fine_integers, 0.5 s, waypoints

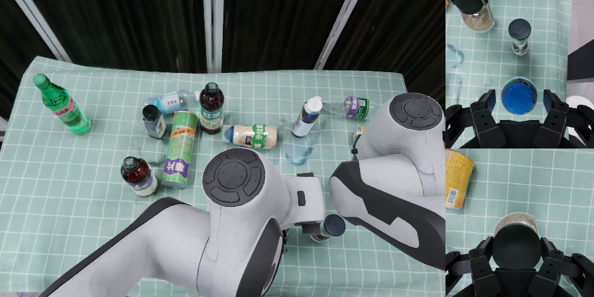R 456 -326 117, 1 -18 -98, -100 -6 0, 61. L 326 -118 203, 2 -35 -94, -100 -6 0, 64. Camera 218 15 844, 37 -2 -93, 4 -100 4
45606,-32593,11656,21892,-20697,1976,6098,32610,-11758,20258,20922,-19738,3761,6435

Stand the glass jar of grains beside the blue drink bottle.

46033,-28857,11667,21895,-20696,1971,2104,32501,-10404,22758,20749,-19731,3944,6444
